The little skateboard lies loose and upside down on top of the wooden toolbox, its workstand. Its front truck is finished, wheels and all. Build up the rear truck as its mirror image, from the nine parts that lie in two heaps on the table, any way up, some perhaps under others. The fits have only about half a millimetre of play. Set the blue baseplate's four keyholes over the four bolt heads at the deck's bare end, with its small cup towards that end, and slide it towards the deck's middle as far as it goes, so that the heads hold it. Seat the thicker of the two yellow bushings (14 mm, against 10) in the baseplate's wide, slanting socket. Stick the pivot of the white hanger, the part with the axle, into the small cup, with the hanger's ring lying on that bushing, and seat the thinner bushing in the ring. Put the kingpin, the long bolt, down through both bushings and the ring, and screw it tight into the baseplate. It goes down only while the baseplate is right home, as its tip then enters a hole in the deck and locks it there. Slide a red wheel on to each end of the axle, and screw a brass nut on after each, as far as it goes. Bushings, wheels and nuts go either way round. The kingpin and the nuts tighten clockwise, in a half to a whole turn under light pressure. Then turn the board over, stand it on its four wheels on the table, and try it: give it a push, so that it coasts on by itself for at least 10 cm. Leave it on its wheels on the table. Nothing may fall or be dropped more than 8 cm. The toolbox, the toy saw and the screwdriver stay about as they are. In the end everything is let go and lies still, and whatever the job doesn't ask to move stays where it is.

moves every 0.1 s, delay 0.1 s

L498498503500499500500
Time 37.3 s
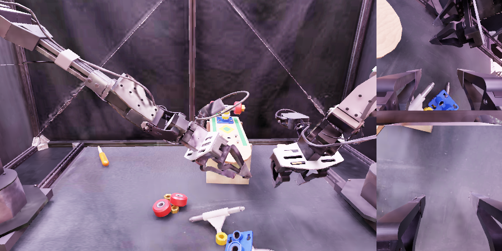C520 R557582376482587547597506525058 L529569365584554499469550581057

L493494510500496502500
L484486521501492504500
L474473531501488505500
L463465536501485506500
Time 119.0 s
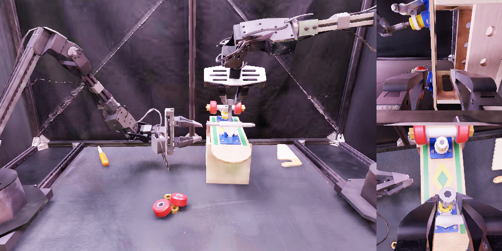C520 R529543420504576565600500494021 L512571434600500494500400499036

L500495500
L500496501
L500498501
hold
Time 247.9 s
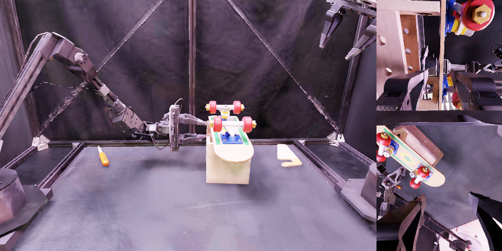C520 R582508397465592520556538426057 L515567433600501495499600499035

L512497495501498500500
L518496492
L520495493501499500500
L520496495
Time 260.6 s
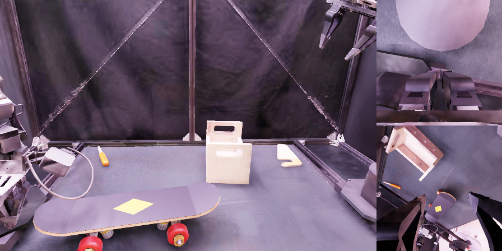C520 R582508397465592520556537426057 L415584345498600500479499598000

L505502500
L504501500
L504501500
L504501500
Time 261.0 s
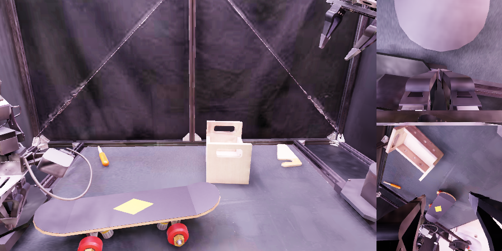C520 R582508397465592520556537426057 L415585345500600501480499598000

L504500499
L503500499
L503499499
L503498499
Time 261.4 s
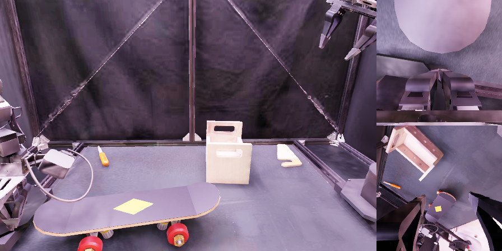C520 R582508397465592520556537426057 L415585346499600501480498598000

L502498499
hold
hold
hold
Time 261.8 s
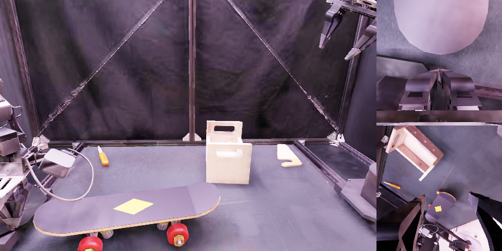C520 R582508397465592520556537426057 L416585345500600501480499598000

hold
L515500502
L530500505
L572500513
L606500518
L582501516500497499500
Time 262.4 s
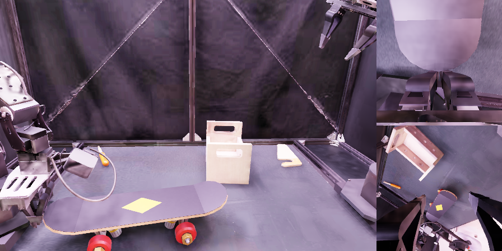C520 R582508397465592520556537426057 L426585347499600502484498599000

L540501509
L506492501
L496483499
L489468498
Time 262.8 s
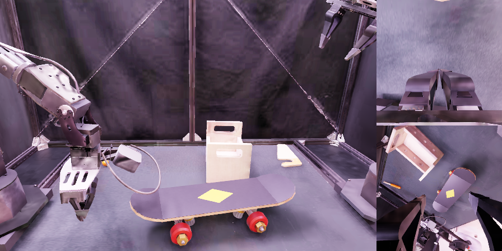C520 R582508397465592520556537426057 L445585352498600502481498598000

L485455496
L482449495
L480448495
L485457497499500498540
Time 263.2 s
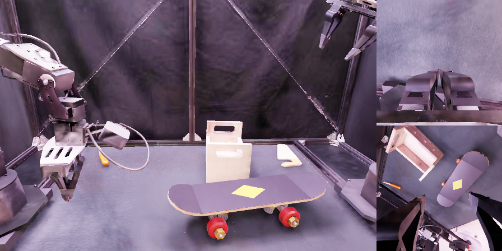C520 R582508397465592520556537426057 L440571350498600502482498598000

L488467498499499499540
L494482499499499499540
L497491498499499499528
L499496498499499499515
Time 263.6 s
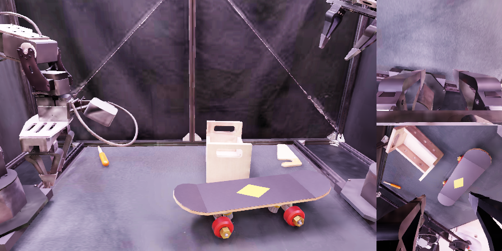C520 R582508397465592520556537426057 L437561350498600502482498598048

L500497498499499499505
L501497499
L500497499
L500498499
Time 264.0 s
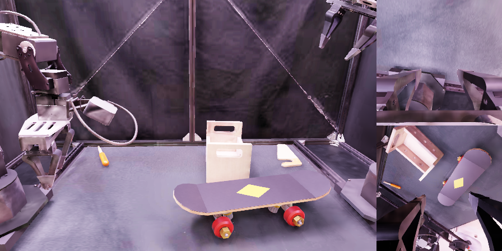C520 R582508397465592520556537426057 L437561350499600501482498598057

hold
hold
hold
hold
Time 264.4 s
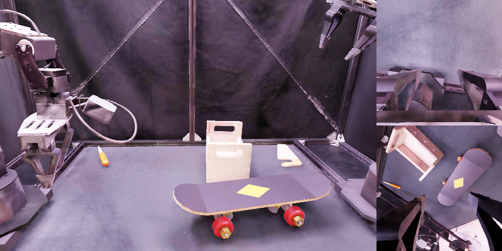C520 R582508397465592520556537426057 L437560350499600501481499598057

hold
hold
hold
hold
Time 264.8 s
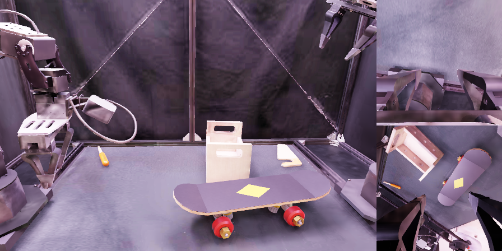C520 R582508397465592520556537426057 L437560350499600501481499598057

hold
hold
hold
hold
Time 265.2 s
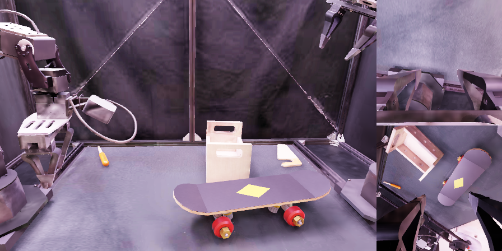C520 R582508397465592520556537426057 L437560350499600501481499598057

hold
hold
hold
hold
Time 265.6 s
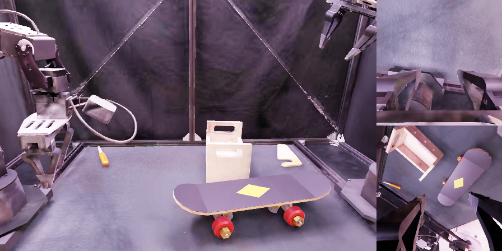C520 R582508397465592520556537426057 L437560350499600501481499598057

done
